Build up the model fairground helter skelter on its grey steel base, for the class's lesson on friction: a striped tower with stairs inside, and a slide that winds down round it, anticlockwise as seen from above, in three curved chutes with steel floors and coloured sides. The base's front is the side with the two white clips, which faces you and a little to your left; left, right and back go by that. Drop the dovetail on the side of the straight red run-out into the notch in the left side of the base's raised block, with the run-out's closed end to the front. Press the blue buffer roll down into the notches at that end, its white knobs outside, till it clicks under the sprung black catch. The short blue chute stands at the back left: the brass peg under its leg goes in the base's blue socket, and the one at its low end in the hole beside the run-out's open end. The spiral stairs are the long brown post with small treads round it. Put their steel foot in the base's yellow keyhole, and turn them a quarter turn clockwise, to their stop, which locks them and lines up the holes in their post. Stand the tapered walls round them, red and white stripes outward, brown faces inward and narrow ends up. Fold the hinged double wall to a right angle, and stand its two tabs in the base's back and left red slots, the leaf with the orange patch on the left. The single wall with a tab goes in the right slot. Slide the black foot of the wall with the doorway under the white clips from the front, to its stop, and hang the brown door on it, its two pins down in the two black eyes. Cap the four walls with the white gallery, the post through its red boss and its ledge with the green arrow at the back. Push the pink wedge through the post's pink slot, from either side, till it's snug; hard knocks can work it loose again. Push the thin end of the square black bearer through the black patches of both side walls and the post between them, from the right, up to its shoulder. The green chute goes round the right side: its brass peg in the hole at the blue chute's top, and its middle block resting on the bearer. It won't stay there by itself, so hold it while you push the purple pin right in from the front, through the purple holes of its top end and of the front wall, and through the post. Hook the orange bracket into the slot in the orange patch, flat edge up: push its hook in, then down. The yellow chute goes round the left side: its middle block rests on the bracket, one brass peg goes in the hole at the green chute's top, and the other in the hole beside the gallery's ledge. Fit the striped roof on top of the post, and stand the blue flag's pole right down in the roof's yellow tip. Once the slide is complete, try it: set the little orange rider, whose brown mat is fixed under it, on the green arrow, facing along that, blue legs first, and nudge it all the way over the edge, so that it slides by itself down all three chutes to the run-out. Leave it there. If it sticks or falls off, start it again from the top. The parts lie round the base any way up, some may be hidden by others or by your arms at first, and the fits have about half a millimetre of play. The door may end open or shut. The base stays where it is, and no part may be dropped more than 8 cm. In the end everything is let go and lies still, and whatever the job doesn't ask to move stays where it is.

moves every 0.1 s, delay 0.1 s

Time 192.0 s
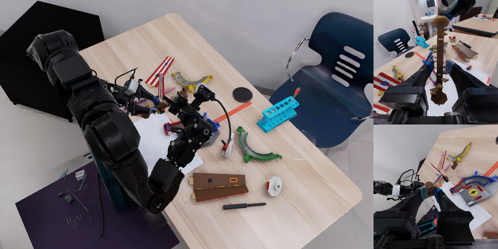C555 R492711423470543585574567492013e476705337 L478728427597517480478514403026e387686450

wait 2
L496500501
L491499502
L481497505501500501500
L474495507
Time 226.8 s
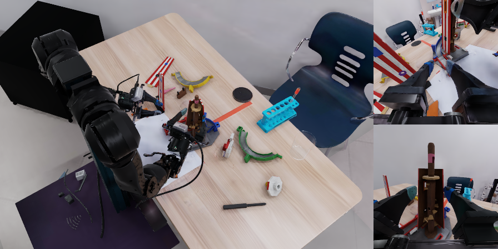C555 R508731426542470586590499456061e468709348 L479750441598519490487520403026e395698443

R501503500
R501502501
R500503500
R500504498
R500505499
R500505500
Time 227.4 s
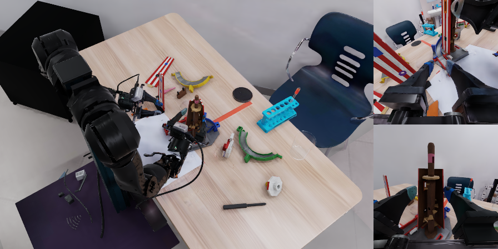C555 R508731426542470586590499456061e468709348 L479750441598519490487520403026e395698443

R501507500
R500508500
R500509499
R500500500500500500500
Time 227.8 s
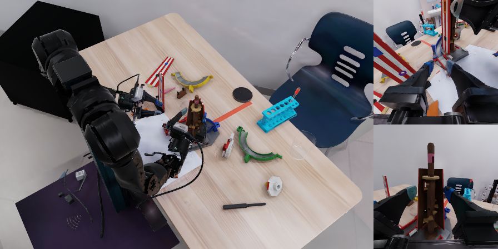C555 R508731426542468585590500456061e468709349 L479750441598519490487520403026e395698443

hold
hold
hold
hold
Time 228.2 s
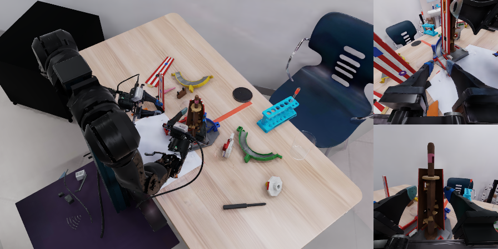C555 R508731427542468585590499456061e468709350 L479750441598519490487520403026e395698443

R499501499501500500500
R499502497502501500500
R500503498
R501502501
